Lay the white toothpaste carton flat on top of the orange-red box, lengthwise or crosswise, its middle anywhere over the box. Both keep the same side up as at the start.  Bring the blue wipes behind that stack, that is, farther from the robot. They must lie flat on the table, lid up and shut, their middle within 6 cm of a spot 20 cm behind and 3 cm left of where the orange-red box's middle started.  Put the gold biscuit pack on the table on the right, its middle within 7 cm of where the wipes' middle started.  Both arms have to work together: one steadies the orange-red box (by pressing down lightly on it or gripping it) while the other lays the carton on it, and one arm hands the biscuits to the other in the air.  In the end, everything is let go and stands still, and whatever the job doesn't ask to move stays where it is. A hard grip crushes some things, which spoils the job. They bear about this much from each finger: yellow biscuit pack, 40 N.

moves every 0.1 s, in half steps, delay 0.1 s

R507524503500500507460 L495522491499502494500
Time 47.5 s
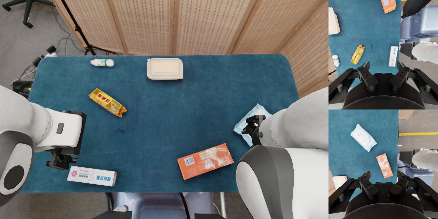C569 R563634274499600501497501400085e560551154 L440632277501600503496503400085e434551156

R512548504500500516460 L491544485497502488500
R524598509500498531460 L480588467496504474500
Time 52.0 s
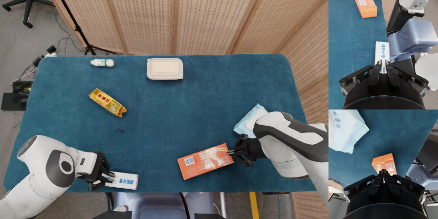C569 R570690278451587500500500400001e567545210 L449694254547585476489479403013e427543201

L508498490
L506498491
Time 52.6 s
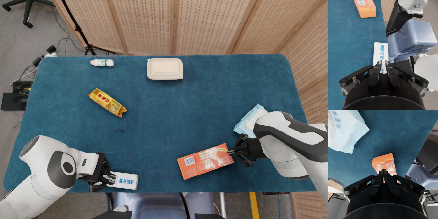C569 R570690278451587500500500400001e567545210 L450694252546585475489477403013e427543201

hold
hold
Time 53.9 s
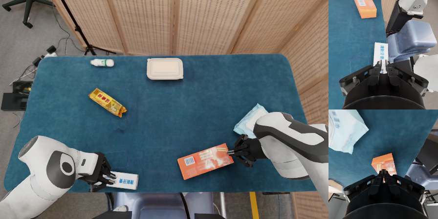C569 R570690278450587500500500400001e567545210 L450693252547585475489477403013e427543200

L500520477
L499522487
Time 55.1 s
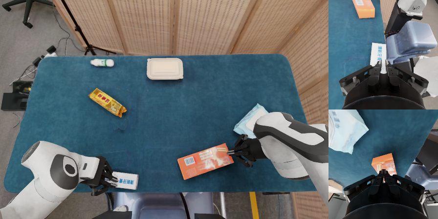C569 R570690278450587500500500400001e567545210 L452696250549583475490477403013e429543204

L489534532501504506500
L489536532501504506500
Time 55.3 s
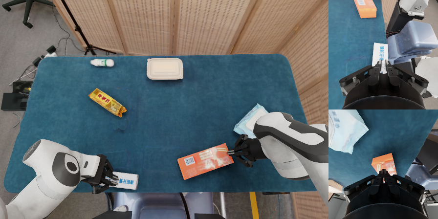C569 R570690278450587500500500400001e567545210 L452697251549584476490477403013e430544206

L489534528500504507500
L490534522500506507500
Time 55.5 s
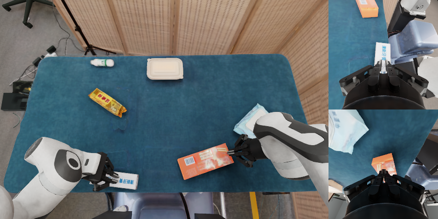C569 R570690278450587500500500400001e567545210 L452698253549584476491478403013e431544209

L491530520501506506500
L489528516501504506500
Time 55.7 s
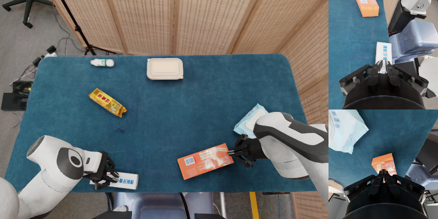C569 R570690278450587500500500400001e567545210 L452698254549584475490477403013e433544211

L488512514508504505500
L488498514515502502500
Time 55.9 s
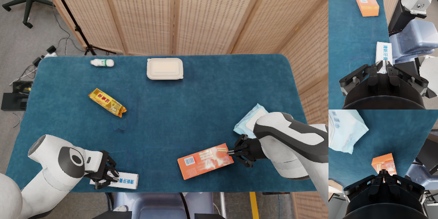C569 R570690278450587500500500400001e567545210 L453699254548584475490477403013e433545211

L488488514520502502540
L487478513523502500540
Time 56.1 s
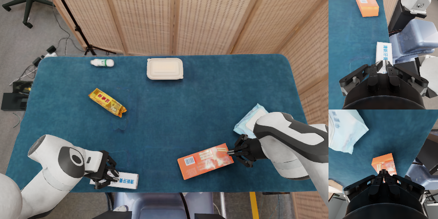C569 R570690278450587500500500400001e567545210 L453699255549584476489478403014e433544211

L484480508522500501540
L482484501519502500540
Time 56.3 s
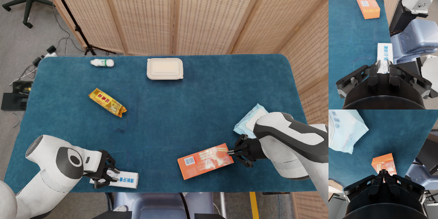C569 R570690278450587500500500400001e567545210 L453697257549585479489482402028e431544208

L484492493514502501540
L485500490511502503540
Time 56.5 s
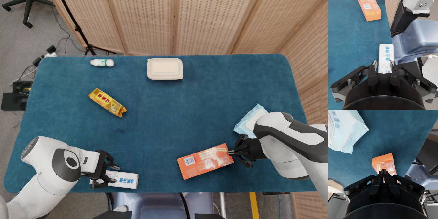C569 R570690278450587500500500400001e567545210 L452695258550585482490486402045e429543205

L487506489508502505536
L485508490506504506528
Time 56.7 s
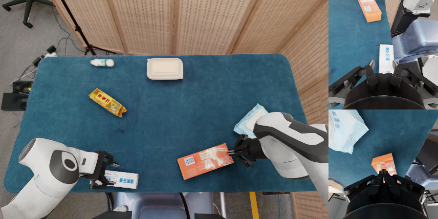C569 R570690278450587500500500400001e567545210 L452694257551585484490487401065e428543203

L500500500500500500520
L500500500500500500512
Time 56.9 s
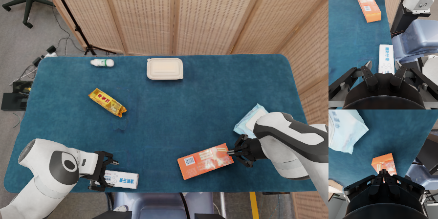C569 R570690278450587500500500400001e567545210 L452694257550585484490488401077e428543202

hold
hold
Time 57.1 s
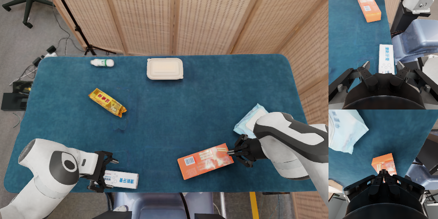C569 R570690278450587500500500400001e567545210 L452694257550585484490488401085e428543202

hold
hold
hold
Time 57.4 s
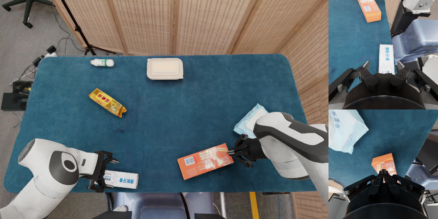C569 R570690278450587500500500400001e567545210 L452694257550585484490488401085e428543202

hold
hold
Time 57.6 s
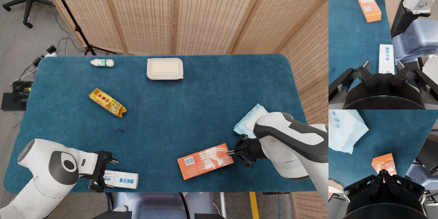C569 R570690278450587500500500400001e567545210 L452694257551585484490488401085e428543202

hold
hold
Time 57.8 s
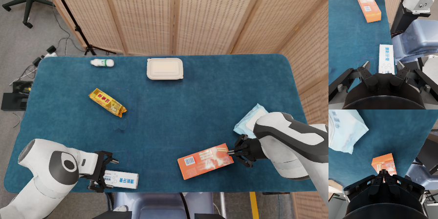C569 R570690278450587500500500400001e567545210 L452694257551585484490488401085e428543202

hold
hold
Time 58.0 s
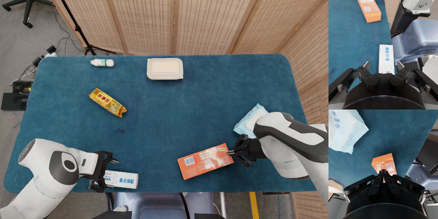C569 R570690278450587500500500400001e567545210 L452694257551585484490488401085e428543202

L493512485502500503500
L487524471505502504500
L487544471505502504500
L489562474505502504500
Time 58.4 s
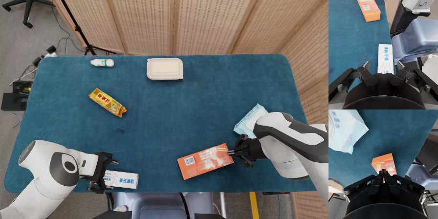C569 R570690278450587500500500400001e567545210 L452695256550585484490488401085e428543203

L491570485
L485576490500504507500
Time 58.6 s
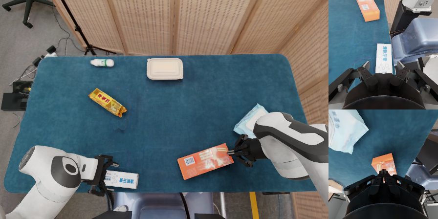C569 R570690278450587500500500400001e567545210 L453698254552584487491490401085e430544206

L482568497500504507500
L480556505501504509500
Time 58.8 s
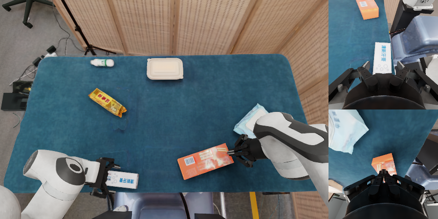C569 R570690278450587500500500400001e567545210 L453701252552584486491490401085e432544210

L482542509500504507500
L489530509501504506500
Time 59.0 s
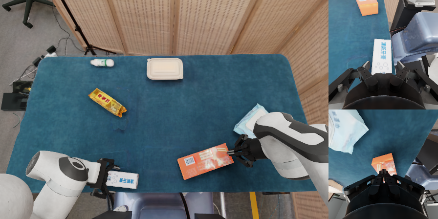C569 R570690278450587500500500400001e567545210 L452704252551585486491489401085e435545215

L494522509500504504460
L495518508502504503460
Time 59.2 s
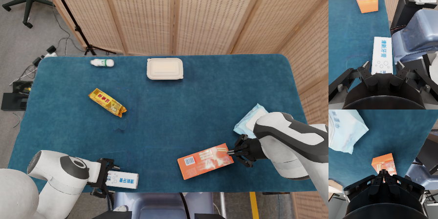C569 R570690278450587500500500400001e567545210 L451706252550585486490489401083e437546217

L497516507501504502460
L496516505501502502460
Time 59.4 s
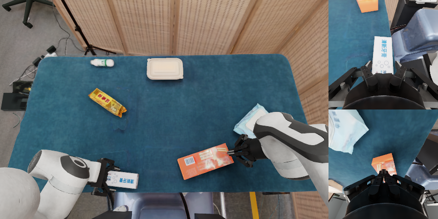C569 R570690278450587500500500400001e567545210 L451706253550585486490489401069e437546217

R487512498 L498486504499502503460
R476526498 L500456500499502503460
